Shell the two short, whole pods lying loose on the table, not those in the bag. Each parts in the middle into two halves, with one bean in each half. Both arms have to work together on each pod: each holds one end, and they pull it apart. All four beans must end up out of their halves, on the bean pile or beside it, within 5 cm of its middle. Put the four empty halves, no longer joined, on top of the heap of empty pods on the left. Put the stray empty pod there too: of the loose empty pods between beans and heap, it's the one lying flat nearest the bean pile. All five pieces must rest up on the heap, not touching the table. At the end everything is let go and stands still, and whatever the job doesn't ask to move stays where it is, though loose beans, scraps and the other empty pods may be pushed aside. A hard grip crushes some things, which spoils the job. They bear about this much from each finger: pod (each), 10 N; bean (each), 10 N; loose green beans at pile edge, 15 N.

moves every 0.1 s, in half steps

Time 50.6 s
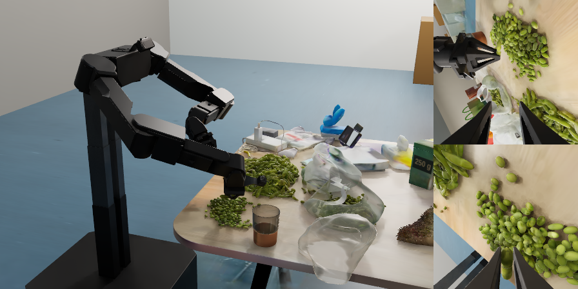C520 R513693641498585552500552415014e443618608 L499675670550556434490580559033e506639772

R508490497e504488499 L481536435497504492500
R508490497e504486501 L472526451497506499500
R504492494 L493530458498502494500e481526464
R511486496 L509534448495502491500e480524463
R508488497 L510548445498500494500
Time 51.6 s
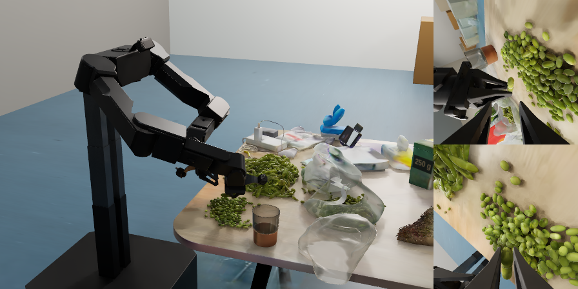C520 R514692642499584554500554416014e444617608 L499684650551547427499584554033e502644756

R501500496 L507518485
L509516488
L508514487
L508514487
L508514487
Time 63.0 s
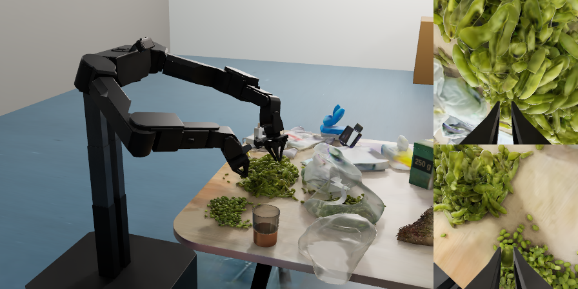C520 R524681658539589526527516405014e442616606 L560689713521596484433526569016e515614778

L500500500501500502514
L499500498500500500509
hold
L495498493
L495498493
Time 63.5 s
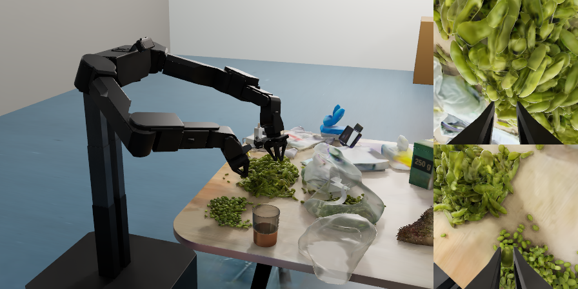C520 R524681658539589526527516405014e442616606 L561689713521597484432526569026e515614778

L495500493
L497494497
L497488497
L496468495498502501508
L500446494498502501508
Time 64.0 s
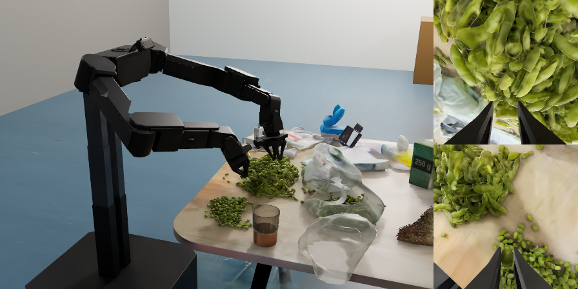C520 R524681658539589526527516405014e443616607 L559687713519597485433524570031e515613779

R513492523497500503500 L502434518497500497505
R527484550493502505500 L501438544
R535476566496498501500 L496454561
R533484567496496501500 L491470563
R531498550495500504500 L485472559e490474567
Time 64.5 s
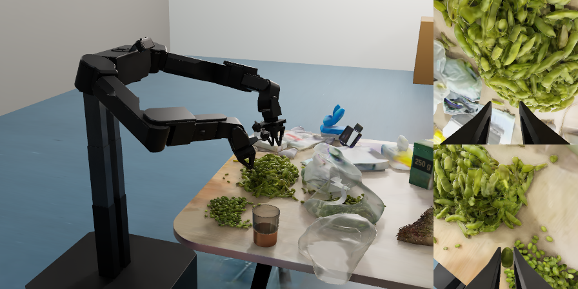C520 R530677668536591522526513404014e451615613 L558676723520597485432525569033e515609790

R532502552493500505500 L483478564e488470568
R534500558495500504500 L489484581
R536502557495500504500e544514556 L484492574
R534506552493502505500e542516557 L481496571
R536508557499504504500 L479496571
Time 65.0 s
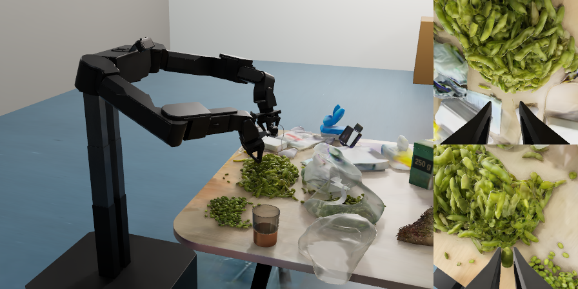C520 R539677684531593517525509404014e465616629 L555671741521596483432527568033e510604808

R532516559498502505500 L480498575
R532518552496502506500 L480502575e472480559
R531524550496502506500 L478504574e472478557
R533526545493502505500 L481504577506502500500
R530526540493502505500 L488494566
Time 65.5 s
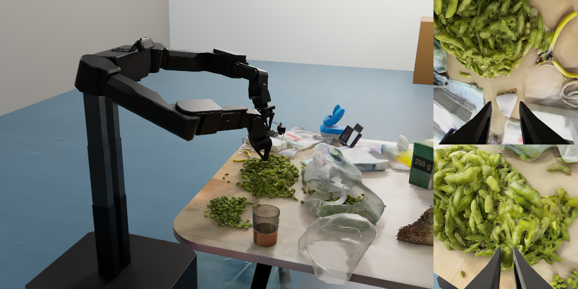C520 R546682699527595514524507403014e474617645 L551672759520597483432526569033e503600822

R520518525 L490496544
R516522514 L492498520
R513528506496502501500 L497500503
R509530512495502504500
R504528518
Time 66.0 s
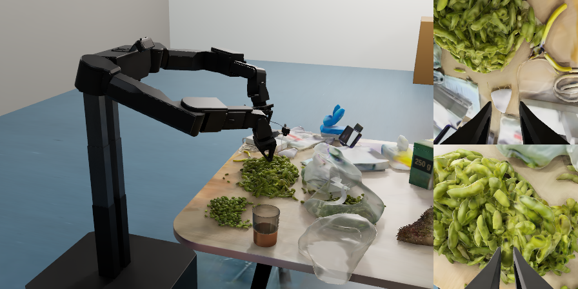C520 R551685704526596511523504403014e477617655 L550671762520597484432526569033e501599825

R500528513
R499528504 Le502484499
R499528504497502503500 Le502484499
R499526509 L499498503
R497524514
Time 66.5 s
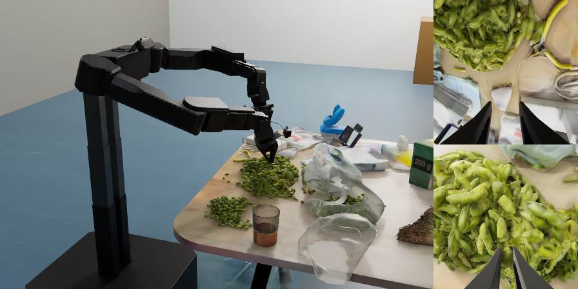C520 R552687706525596509523503403014e478618660 L550671763521597485433525570033e502598825

R496522508
R496518501
R496516499
R494514502
R492514503
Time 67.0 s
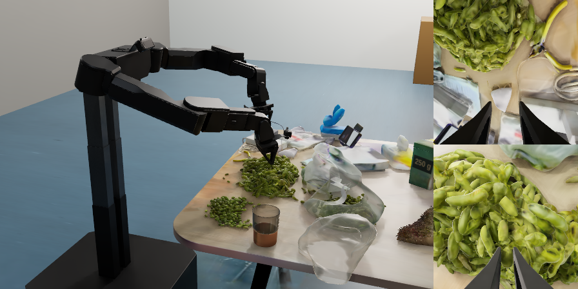C520 R553688706525596509522503403014e479618662 L550671763521597484433526569033e501598825

R492514503
R492514503
R492510503
R496504501
hold
